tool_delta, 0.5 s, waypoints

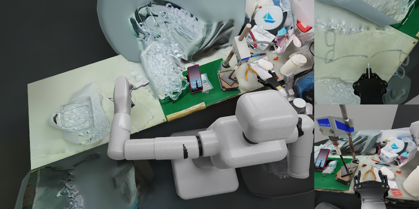R 634 1193 563, -40 29 87, 91 -2 42, 70. L -168 1277 408, 0 100 -1, 69 -1 -72, 4. Camera 1333, 0 95 30, 100 0 0

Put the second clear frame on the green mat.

L512513422501501543496
